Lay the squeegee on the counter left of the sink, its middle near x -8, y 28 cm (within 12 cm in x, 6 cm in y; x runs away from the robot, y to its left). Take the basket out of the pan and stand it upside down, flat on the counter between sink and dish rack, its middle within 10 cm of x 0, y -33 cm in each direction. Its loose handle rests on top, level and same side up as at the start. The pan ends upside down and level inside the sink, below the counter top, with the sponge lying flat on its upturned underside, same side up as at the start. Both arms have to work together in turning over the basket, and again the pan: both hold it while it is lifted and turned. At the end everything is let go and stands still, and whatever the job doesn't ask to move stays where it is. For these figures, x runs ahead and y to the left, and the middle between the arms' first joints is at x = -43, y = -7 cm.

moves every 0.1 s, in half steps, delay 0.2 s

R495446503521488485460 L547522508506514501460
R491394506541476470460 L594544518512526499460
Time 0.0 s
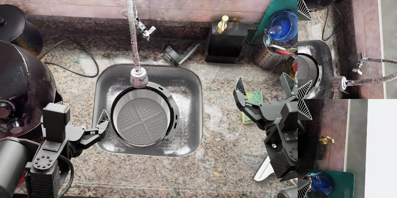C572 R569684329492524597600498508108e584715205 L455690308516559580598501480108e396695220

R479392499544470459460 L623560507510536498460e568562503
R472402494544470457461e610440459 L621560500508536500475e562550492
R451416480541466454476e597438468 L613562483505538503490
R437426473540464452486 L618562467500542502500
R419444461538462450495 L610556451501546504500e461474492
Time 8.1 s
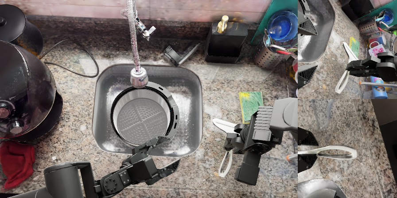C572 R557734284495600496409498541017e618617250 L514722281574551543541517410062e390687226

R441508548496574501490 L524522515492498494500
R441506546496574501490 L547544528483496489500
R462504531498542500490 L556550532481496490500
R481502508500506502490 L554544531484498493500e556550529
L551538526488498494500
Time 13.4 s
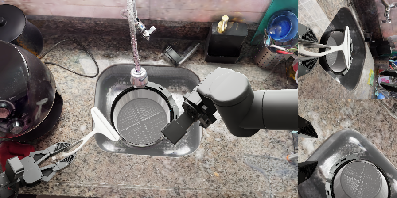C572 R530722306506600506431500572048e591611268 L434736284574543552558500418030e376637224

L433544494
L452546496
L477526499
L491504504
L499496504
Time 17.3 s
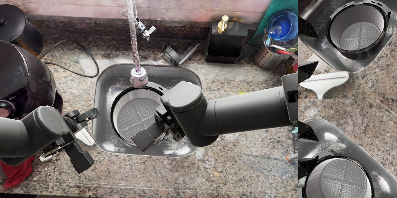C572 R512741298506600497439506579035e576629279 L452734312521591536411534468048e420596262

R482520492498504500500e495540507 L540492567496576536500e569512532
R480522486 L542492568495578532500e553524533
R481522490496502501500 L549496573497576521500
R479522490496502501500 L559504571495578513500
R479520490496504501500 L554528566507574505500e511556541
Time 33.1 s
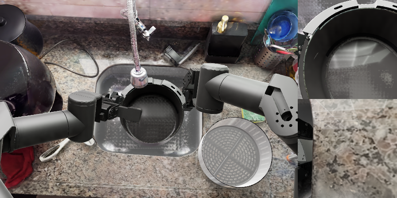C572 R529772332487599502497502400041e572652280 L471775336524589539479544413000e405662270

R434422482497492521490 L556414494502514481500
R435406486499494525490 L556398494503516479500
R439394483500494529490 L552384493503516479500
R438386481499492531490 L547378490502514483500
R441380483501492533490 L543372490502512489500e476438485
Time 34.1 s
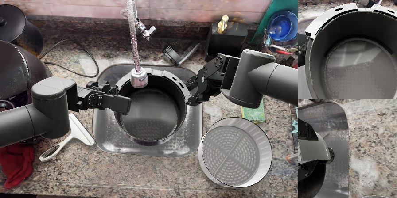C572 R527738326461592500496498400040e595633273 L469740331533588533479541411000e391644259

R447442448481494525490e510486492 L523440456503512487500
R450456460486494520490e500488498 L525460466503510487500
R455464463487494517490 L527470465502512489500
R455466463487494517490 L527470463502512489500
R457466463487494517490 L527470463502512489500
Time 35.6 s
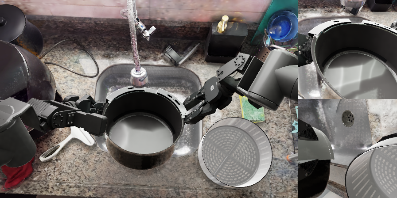C572 R521724305439574473496463407039e605632267 L464721312547583529478543412000e377645233

R463462471491498516490 L524476470500510492500
R464464475493498514490 L524478470502510491500
R464464477493498514490e498492500 L524478472503510493500
R465464479493498514490 L524480472501510494500
R470468484496496511490 L528484477501510494500
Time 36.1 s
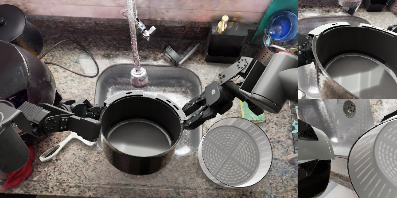C572 R520722300434569469496456411039e607633266 L463719309550582528478543413000e376646227

R462456469490502519490 L520470469499514494500
R456440450482510529490 L513454458498518492500
R463450463489506523490 L518462469500514492500
R470464486499500513490 L523482483501508494500
R473470498502496510490 L524492487499506496500
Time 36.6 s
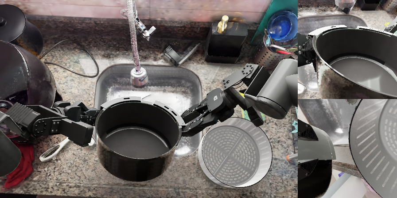C572 R518717293426558467495445416038e610634264 L462713304554581524474543414000e375647222

R473470498502496510504 L523492485499506496500
R471470498502496510500 L523492485499508496500
R471470498502496510490 L521492485500508498500
R471470498502496510490 L521492485500508498500
R473470498502496510490 L523494485499506496500
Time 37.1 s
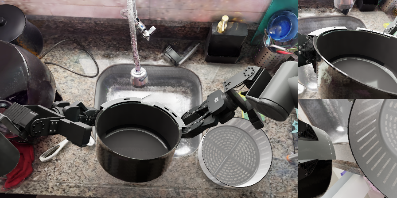C572 R518717293426558467495445416038e611634263 L462713304554581524474543414000e375647221

R473470498502496510504 L523496485499506496500
R473470498502496510500 L523494485499506496500
R463452482494508520490 L516476480499512496500
R456434467488518529490 L510456473497518497500
R452424460485522534504 L510444471497520495500
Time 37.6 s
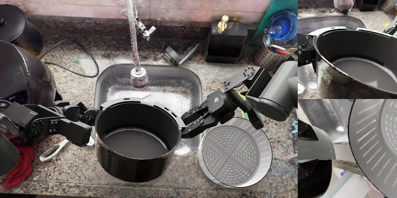C572 R517716292423555468494443418038e613635261 L461712304554581523473542414000e375647221

R452422460487524534500 L510442471497520495500
R454422459487524534500 L509444469497520495500
R458422458487524534500 L509444469497520495500
R458422460487526534500 L509446469495520495500
R460424458487526532500 L509446469495520495500
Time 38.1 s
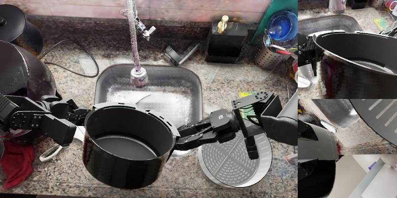C572 R511706282409535480489431428037e623639250 L458701301556582515464540416000e375647219

R467432460486524530500 L511450469497518495500
R473438463484522530500 L514456470497516495500
R482450475480518531500 L519468473495512495500
R490462484478514530500 L524478478493508497500
R499474496474508528500 L527492482494504499500
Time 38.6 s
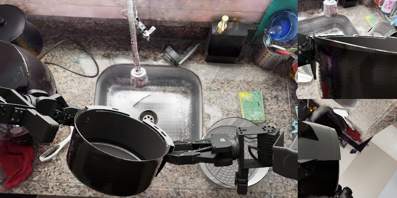C572 R505694273400510500492418444037e631646236 L455689297558581507456538418000e375646219

R505482503469506527500 L529500483494502499500
R505490511469506525500 L531502481494500499500
R501492514470506523500 L533502480494500501500
R501492512470504521500e487506525 L534502478494500501500
R503490512468504522500e490504521 L536502476494502499500
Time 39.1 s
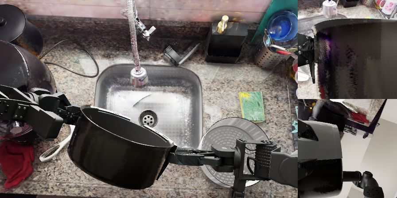C572 R506692273401491506506406466037e631650235 L457688297557582507460534415000e375645220

R504486507467504520500 L535500472493502497500
R505486505465504518500 L536500469494502499500
R507484505465504518500 L536498469494504499500
R507484505465506516500 L536498469494504499500
R509482504464506514500 L536498469492504500500
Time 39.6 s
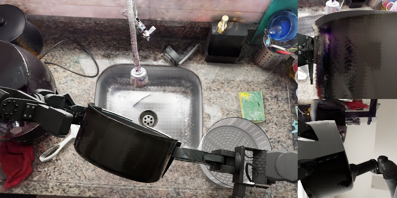C572 R509693275403480516520402496037e630652237 L459689298554583509466531411000e375644222

R511480502464504514500 L536496467492504500500
R508482500464504512500 L531500466493502497500
R506486501463504510500 L529502465493502497500
R503492495463504510500 L525510457491504498500
R498494492463504510500 L522514454491504498500
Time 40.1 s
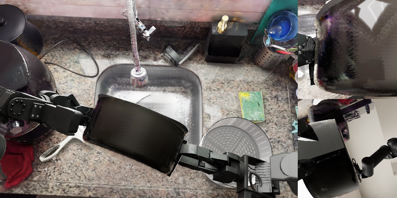C572 R513692275407479529529409528037e632653234 L462688297553584509472528408000e375643223

R495498487463504508500 L520518451491502498500
R495498485464504506500 L519522447489502498500
R493492489479502505500 L520516452491506498500
R494492491477502505500e503492493 L520516452491506498500
R496496491466502504500e507490484 L519520449489504496500
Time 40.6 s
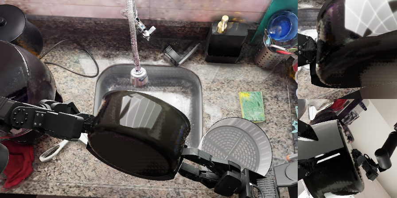C572 R514696272409487538534424555038e634653228 L462691292553584510478525406000e375645219

R497494486464500502500 L518522445489504496500
R497490486464500504500 L520522444489504496500
R495488489464502504500 L521520446489504496500
R496488491464500502500 L521520446489504496500
R496484491465500500500 L522520444489502496500
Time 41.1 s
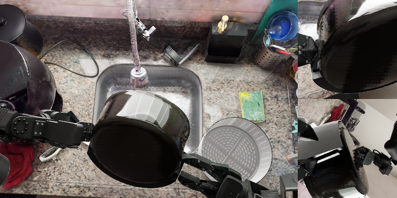C572 R514699269409500541534444576038e635651221 L461695288553584509482522404000e375647215

R496482493467500499500 L522518444489502496500
R497478495465500500500 L523518446489504496500
R497478497467498499500 L525516445487504497500
R496476499469498499500 L523520448487504497500
R496480499469496497500 L524522450489504496500
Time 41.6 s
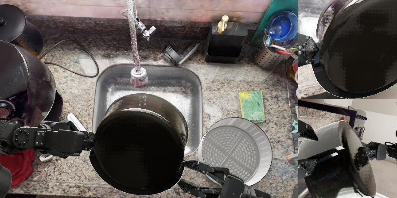C572 R514703265409520537531473591037e637650205 L461698283553584509489518402000e375650211

R492482500473496498500 L523526456491504498500
R489486505481496498500 L524526460491506498500
R489490505483496498500 L524526462491508498500
R488484503492496500500 L522518462493510497500
R488484501497496503500 L523516464493510497500
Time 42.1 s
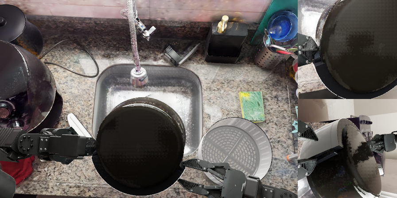C572 R516706265410535527529500596037e637650199 L461703280552585509493515401000e375651209

R486490501492496502500 L525516466493510497500
R488492503490496500500 L526516468493508497500
R489490505494496501500 L526516468493510497500
R489490505494496501500 L525514466493510497500
R491490504494498501500 L526514468493510497500
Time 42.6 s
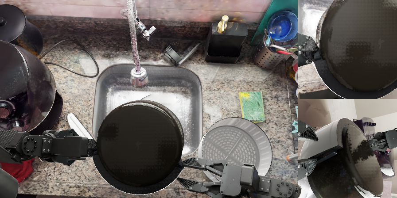C572 R516709266411540522528509596037e637649204 L460707280551586509495514401000e375651208

R491486504497498503500 L524510468493510497500
R493486504497498503500 L524510468493510497500
R493486506498498502500 L524510468493510497500
R491486506498498500500 L522508470495508497500
R491488506498498500500 L522508470495508497500
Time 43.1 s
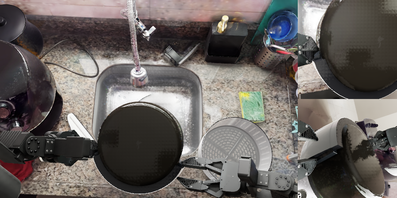C572 R516711266412543517527517595037e637649208 L460710280550586509494513401000e375650209

R491488506498498502500 L522508470495508497500
R491490506497498503500 L523508472495508497500
R491490506 L523506472495510497500
R491488506498498500500 L524506472495510497500
R489488507496498501500 L524506472493508497500
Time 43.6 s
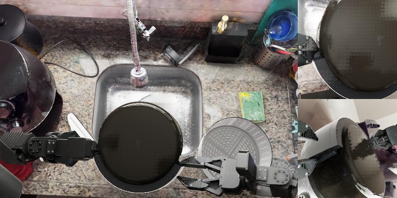C572 R516712266412545514526521594037e637648210 L460712280549586509495513401000e375650209

R489488507 L523506472495508497500
R489488507498498502500 L524506472495508495500
R489488505 L524508472495510495500
R491486506498498502500 L524506472495510495500
R491484504 L524502470495510497500
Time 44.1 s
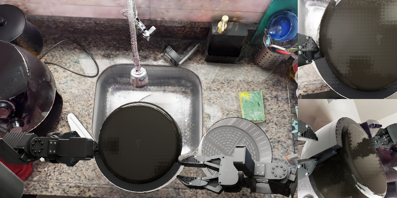C572 R516714267413547511526525593037e637647214 L460714280549587509496513401000e375650210

R489482507 L524498472495508497500
R489482505 L524498472495510497500
R489482505505498503500 L525496474495510495500
R489482505505498503500 L525496474497510495500
R489482505505498503500 L524496472497510495500
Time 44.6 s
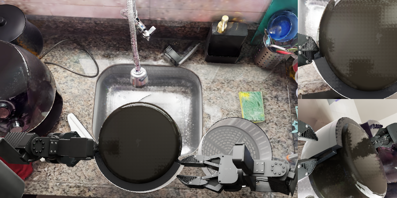C572 R516714267413548510526527593037e637647215 L460715280548587509496512401000e375650211

R489482505505500505500 L524496472495510495500
R489482505 L524498472495510495500
R488482503 L524498472495510495500
R489480505 L524498472495508495500
R489480505 L524498470495508495500
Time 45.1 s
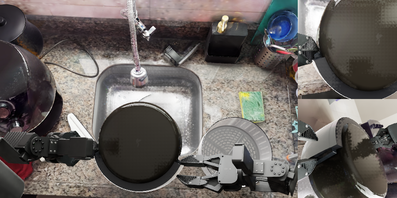C572 R516715267413548510526526593037e637646217 L460714280549587509495513401000e375650211

R489480505 L526498470495510495500
R489490507490496494490 L526508472495508497500
R488500511480492484490 L527520473496508499500
R488500521481488480490 L524526472496508499500
R487500525480488482490 L526526472494510499500
R486502530482488482490 L529526473494508499500
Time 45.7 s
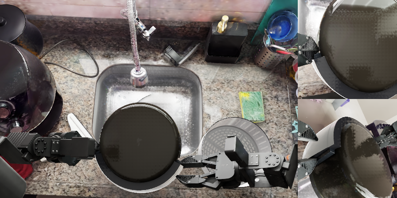C572 R516718266419558498525538589036e634643227 L459718281547588510496513401000e375650213

R485502532482486482490 L529524475494508499500
R484494538487488487490 L531518481493510497500
R484490547492490492490 L532512489493510497500
R484488549494492493490 L535510492493510497500
R483486545497494495504 L534506486493510497500
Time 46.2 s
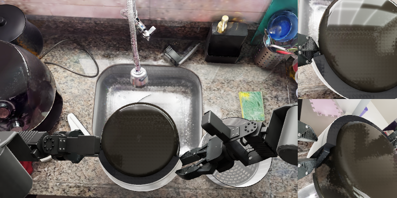C572 R517722269430568478523551583035e625635247 L459723284544589510497513401000e375648218

R481482545502496498500 L534502488493510495500
R482482547502496498500 L535500492495508495500
R481480551502496498500 L536500498495510495500
R478478550500494500500 L536498498495510497500
R478478550500494500500 L537498500495510497500
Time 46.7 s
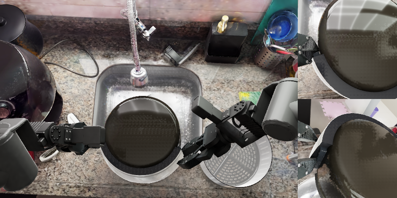C572 R518725275439573469524554581034e616630257 L461725289542590510497512401000e376646227

R476480546502496500500 L534496496495510495500
R474478547504496501500 L534496498495508495500
R476478546503494503500 L537496500497508495500
R474478547503494503500 L537496502497510497500
R471478543502494502500 L537496502495510497500
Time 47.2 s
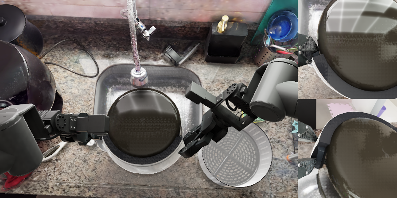C572 R520725283446576463524556579034e608628264 L462727296540591509498511401000e378643235

R472480541502494502500 L538494504495510495500
R470480541501494504500 L537494502497510495500
R471480533501496506500 L538494496497510495500
R470482531501496506500 L540496497497510495500
R471484533501496504500 L541496501499510494500
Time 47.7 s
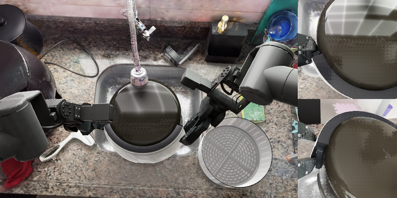C572 R521726291451577459523556579033e600627269 L462727303538592509498511401000e381641243

R469486536503494503500 L540496505499508494500
R469486536501494506500 L542494505499508494500
R469486534501494506500 L543494507499510496500
R466486532501494506500 L542494505499510496500
R465494528501494506500 L541500501499510494500
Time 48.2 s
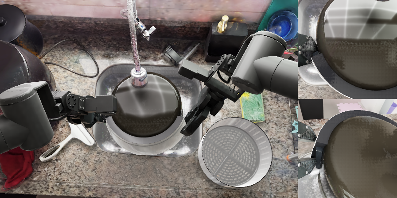C572 R522727298455578457523557579033e593628273 L463729309536593510499511401000e384640248

R464502524501494506500 L540508497499508494500
R464506520501494506500 L542512497499508496500e519492531
R463504519500494508500 L544514494497510497500e522492532
R461502519500494508500 L542512497499510496500
R459504511502494508500 L543514490499508496500
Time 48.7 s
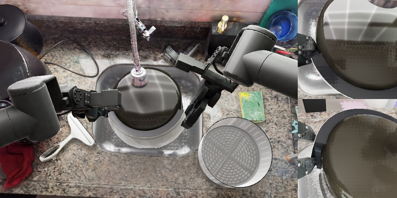C572 R524731304459580455523557579033e587631276 L464733314534593511499512401000e387640254

R458508505502496510500 L541518483499508496500
R455510502500496510500 L541520481497510497500
R455510502500494510500 L541520481497508497500
R455508502500494510500 L543520482499508496500
R455508500501496512500 L543520480499508494500
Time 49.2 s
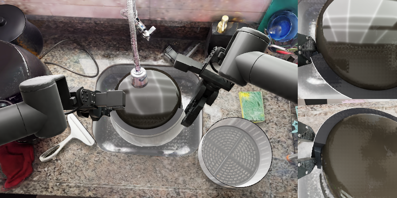C572 R524738307461580454524556579033e583635278 L465740316531594513499513401000e390641258

R452500498501496512500 L541510481499510494500
R452498498501496512500 L543510482499510494500
R453504500500494510500 L546514486499508494500
R452508498500494510500 L546518484499508494500
R450508497500494510500e486530503 L543518482499508496500
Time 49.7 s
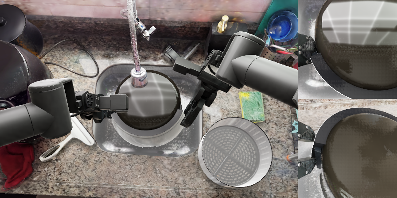C572 R525744307462580454523556579033e581640279 L465746316528595514499514401000e392643261

R450508497501496512500e488530503 L546518484499508496500
R446506498499498513500 L543520482497508495500
R447496502499496513500 L543510482499508494500
R449498499501494512500 L545510482499508494500
R450504497501496512500 L547514483499508494500
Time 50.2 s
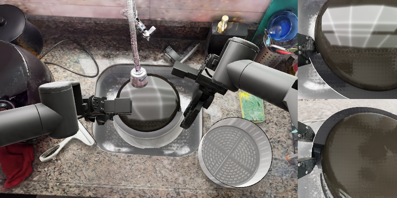C572 R525752308464581454523556579032e579646279 L465753316525596514500515401000e395645264

R448508495500496510500 L547518483499508494500
R446508496500494510500 L547520483499508494500e523504521
R446508496500494510500e482530500 L548518485497508495500e524504523
R445504494498494511500e485530499 L548512487498508492500
R443502494499496513500 L549512489500508492500
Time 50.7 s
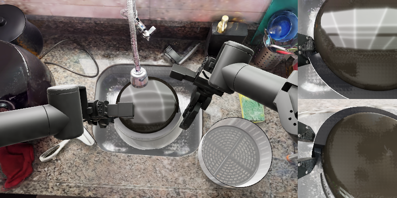C572 R525758308466582454523555580032e576651280 L465760315522596515500515401000e398648267

R444504496501496512500 L549514489498508492500
R444508496501496512500 L551516489499508494500
R444508496500494510500 L551518491501508494500
R443500492498494511500 L551508489498508492500
R441500491499494513500 L550508487498508490500
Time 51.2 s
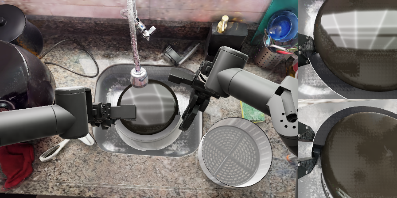C572 R526766309468583454523554581032e574658279 L465768316519597515500515401000e401651270

R443504492501496512500 L553510490500508490500
R444506490501496512500 L555512490500508490500
R442496490499494513500e489520496 L554502492500508490500
R443496492499494513500e489522496 L556500492500508490500
R439496491499498515500 L552504493500508490500
